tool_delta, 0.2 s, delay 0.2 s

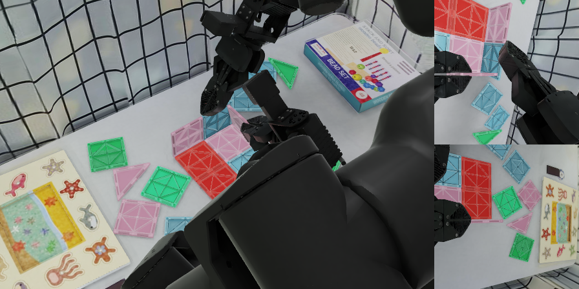R -21 780 739, -47 82 -34, -60 -1 80, 0. L 65 807 712, -35 63 69, 77 -24 60, 6. Camera 872, 0 77 64, 100 0 0

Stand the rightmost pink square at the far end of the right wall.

R496498502501499501500 L497511501514500518494
